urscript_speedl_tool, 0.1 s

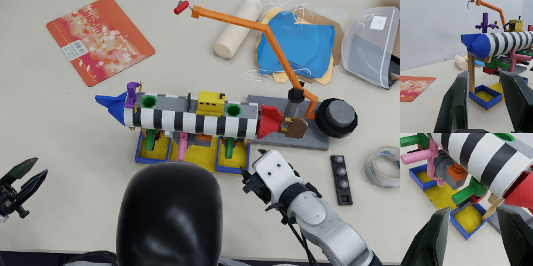R 96 709 347, -50 37 78, 77 -23 60, 41. L -294 703 333, 71 -21 67, 69 0 -72, 28. Camera 893, 0 87 50, 100 0 0

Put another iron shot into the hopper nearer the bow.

speedl(in_tool([-0.123, 0.063, -0.045, -0.37, -0.08, 0.21]), a=5) # right
rq_move(124) # right
speedl(in_tool([0.000, 0.000, 0.000, 0.00, 0.00, 0.00]), a=5) # left
rq_move(168) # left
